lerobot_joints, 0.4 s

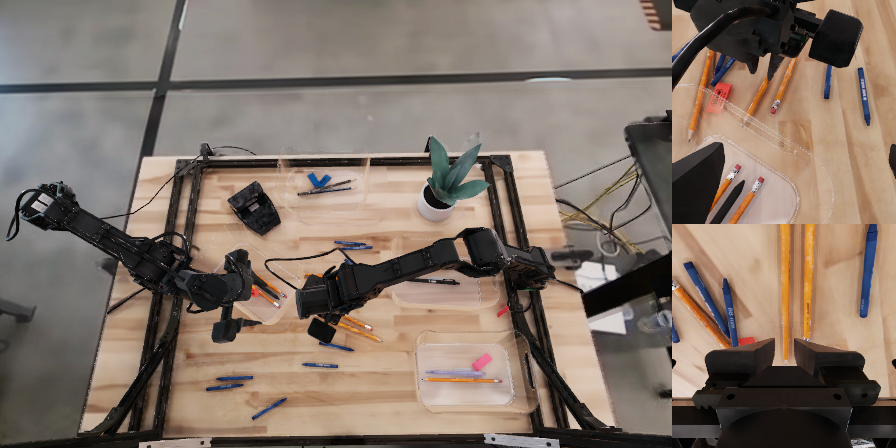R joints 11 135 108 -52 9 37, -69 36 39, 12 23 -97, -89 45 0, 19. L joints -28 59 43 -34 -15 -19, -94 185 177, -6 -68 -73, -100 5 3, 79. Camera -307 7 1033, 42 1 -91, -1 -100 -2
{"right_j1.pos": 10.6, "right_j2.pos": 135.3, "right_j3.pos": 108.5, "right_j4.pos": -52.3, "right_j5.pos": 8.8, "right_j6.pos": 37.0, "right_grip.pos": 24, "left_j1.pos": -27.5, "left_j2.pos": 59.5, "left_j3.pos": 42.7, "left_j4.pos": -33.5, "left_j5.pos": -14.9, "left_j6.pos": -19.3, "left_grip.pos": 99}

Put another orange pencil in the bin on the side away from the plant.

{"right_j1.pos": 10.6, "right_j2.pos": 136.0, "right_j3.pos": 107.1, "right_j4.pos": -50.1, "right_j5.pos": 8.8, "right_j6.pos": 37.3, "right_grip.pos": 26, "left_j1.pos": -27.5, "left_j2.pos": 59.5, "left_j3.pos": 42.7, "left_j4.pos": -33.5, "left_j5.pos": -14.9, "left_j6.pos": -19.3, "left_grip.pos": 100}
